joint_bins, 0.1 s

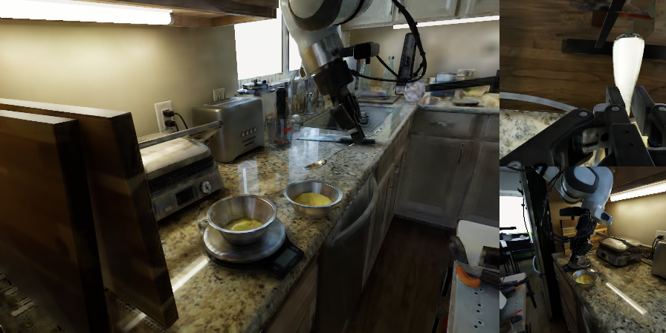R joints 13 -5 -30 -131 -12 102 -16, 353 -161 185, -46 -4 -89, -7 100 -1, 15. Camera 197 450 374, 56 -73 -39, -81 -59 -6

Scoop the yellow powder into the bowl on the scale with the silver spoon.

130 134 130 131 130 120 130 0
